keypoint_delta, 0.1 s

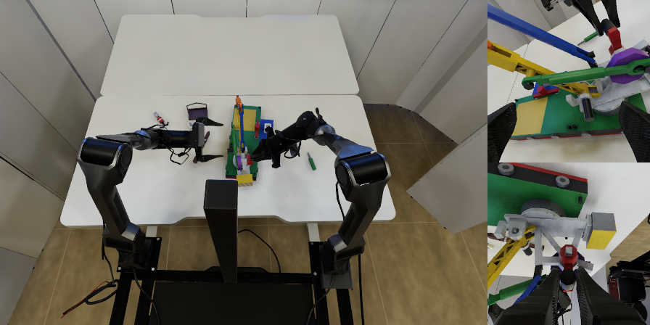R 65 819 496, -65 76 -4, 12 5 -99, 14. L -68 815 555, 88 40 25, 2 49 -87, 99. Camera 968, 2 87 50, 100 -2 0

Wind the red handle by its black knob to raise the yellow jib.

R501500502500500495499500504 L500500500500502496500498504
